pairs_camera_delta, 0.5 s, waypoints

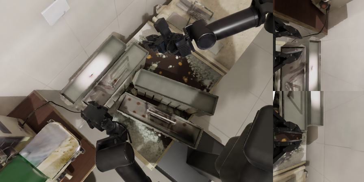R 54 -266 939, -55 -29 78, 64 -75 17, 24. L -236 81 845, -65 -30 70, 61 -76 23, 44. Camera 1065, 0 -27 -96

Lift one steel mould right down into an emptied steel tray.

R: position x=-24 y=+12 z=-7 rotation rx=-0.3 ry=-1.7 rz=+2.1 grip=+1 | L: position x=-10 y=-7 z=+1 rotation rx=+0.4 ry=+1.5 rz=-1.1
